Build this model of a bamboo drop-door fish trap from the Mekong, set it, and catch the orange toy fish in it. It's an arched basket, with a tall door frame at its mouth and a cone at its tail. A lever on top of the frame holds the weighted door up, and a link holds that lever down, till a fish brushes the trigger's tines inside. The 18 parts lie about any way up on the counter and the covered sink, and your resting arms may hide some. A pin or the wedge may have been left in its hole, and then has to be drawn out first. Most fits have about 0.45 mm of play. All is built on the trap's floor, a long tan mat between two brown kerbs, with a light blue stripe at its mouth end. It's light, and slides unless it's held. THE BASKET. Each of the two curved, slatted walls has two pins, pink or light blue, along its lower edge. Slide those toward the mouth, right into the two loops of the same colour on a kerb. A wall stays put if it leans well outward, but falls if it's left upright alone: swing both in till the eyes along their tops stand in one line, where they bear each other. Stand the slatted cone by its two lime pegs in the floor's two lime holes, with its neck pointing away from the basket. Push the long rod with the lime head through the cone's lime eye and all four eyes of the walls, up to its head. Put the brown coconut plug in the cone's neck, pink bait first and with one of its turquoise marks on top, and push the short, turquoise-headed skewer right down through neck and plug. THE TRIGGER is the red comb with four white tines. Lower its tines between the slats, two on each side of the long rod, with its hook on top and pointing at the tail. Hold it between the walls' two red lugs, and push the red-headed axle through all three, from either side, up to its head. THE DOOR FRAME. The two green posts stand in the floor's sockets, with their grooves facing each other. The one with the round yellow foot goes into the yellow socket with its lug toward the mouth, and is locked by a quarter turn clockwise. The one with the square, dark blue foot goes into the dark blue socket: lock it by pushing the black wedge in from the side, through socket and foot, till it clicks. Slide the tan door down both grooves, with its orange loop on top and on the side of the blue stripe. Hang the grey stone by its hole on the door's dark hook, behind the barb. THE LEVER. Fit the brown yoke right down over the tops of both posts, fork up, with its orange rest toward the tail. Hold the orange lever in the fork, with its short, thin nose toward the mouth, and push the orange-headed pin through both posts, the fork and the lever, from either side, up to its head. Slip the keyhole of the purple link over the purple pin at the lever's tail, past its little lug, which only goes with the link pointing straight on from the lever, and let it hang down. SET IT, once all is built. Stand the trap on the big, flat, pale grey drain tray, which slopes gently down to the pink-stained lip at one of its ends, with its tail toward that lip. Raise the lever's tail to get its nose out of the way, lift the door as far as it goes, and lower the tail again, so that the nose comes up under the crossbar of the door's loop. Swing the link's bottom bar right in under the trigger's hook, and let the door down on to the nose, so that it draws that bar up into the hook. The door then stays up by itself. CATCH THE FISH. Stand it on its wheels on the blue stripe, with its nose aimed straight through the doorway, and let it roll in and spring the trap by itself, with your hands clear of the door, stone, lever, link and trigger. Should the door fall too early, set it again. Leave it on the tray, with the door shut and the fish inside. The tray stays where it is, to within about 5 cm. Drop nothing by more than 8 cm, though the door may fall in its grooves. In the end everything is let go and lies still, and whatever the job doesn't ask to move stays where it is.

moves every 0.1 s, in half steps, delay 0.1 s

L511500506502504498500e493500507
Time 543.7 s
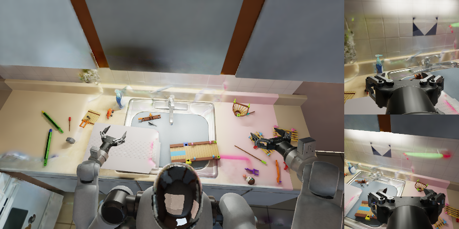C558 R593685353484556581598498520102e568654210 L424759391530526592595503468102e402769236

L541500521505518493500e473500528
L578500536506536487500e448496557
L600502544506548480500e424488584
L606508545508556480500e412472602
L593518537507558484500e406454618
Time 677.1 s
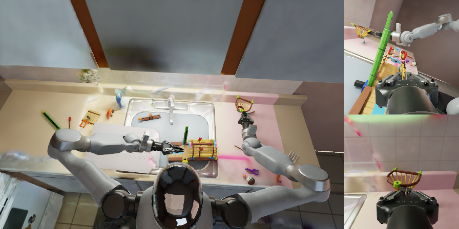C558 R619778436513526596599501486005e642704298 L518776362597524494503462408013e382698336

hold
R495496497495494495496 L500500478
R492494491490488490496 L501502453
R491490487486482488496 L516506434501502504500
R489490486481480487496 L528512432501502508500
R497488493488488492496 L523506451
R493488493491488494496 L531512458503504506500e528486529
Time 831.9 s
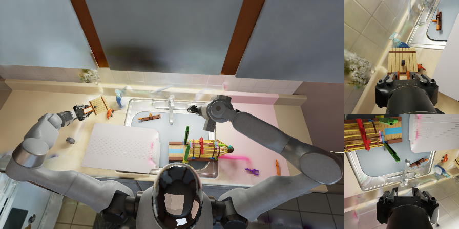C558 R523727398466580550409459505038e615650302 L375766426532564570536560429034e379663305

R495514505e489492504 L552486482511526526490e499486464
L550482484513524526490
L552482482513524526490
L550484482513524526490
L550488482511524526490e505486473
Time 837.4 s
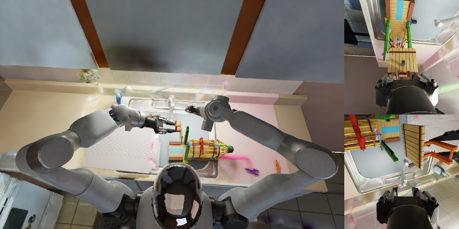C558 R522730400465579550410457505038e613649305 L507728373585552510489499599034e408636301

L515496495500508498490
L515496495500508498490
L514496497502506498490
L512496498502506498490
L511498496500506500490e512496510
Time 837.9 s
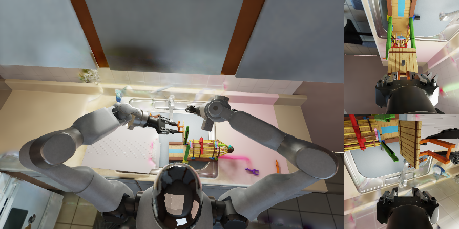C558 R522730400465579550410457505038e613649305 L510727371586550505495499600034e408636304

L511496496500506500490e514496510
L510496498
L505498503
hold
hold
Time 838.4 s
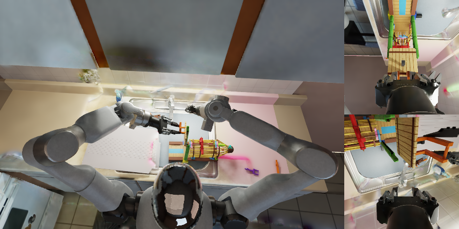C558 R522730400465579550410457505038e613649305 L512727370586550502498500600034e410636305

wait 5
L504500501
L510500500
L514500499
L514500499
L514502499500498500490
L514502499
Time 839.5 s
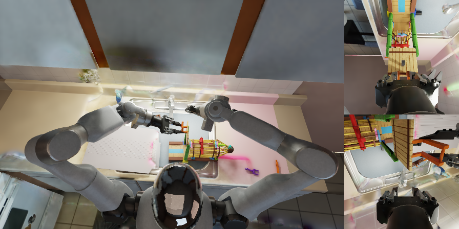C558 R522730400465579550410457505038e613649305 L515726371587550502498499600034e412635306

L507508497
L502514498
L500512498
L500512498
L498514498
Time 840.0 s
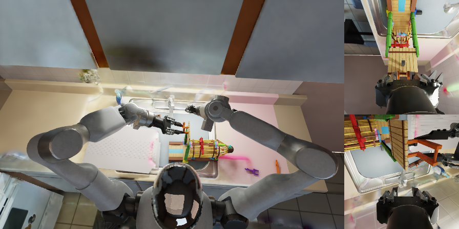C558 R522730400465579550410457505038e613649305 L517728371587550503497499600034e413635308

L497516496
L498516498
L498516498
L498518498
L500514498
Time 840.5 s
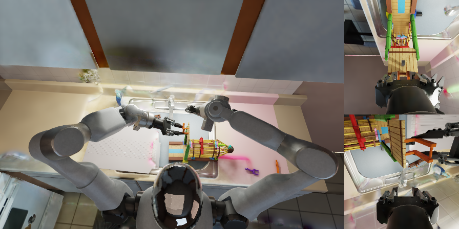C558 R522730400465579550410457505038e613649305 L516731371587550503497499600034e413636310

L500514498
L500516498e486510511
L498514498e483512509
L500504498
hold
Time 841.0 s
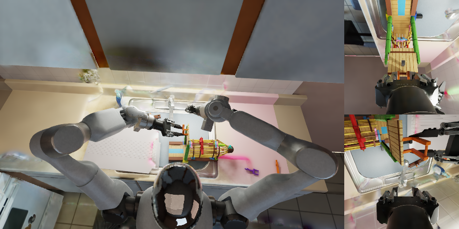C558 R522730400465579550410457505038e613649305 L516734371587550503497499600034e411638312

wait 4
L500514498
L500528498
L500544498
L500552498
L499558496e487530541
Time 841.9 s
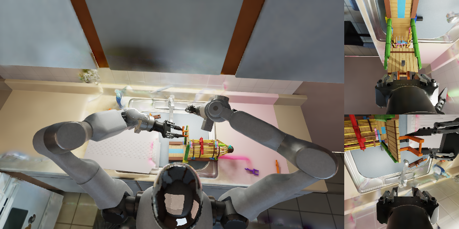C558 R522730400465579550410457505038e613649305 L516741371587550503497499600034e411640317

L499560496e480536543
L500558498
L500558498
L500558500e482542542
L500560500e473550542
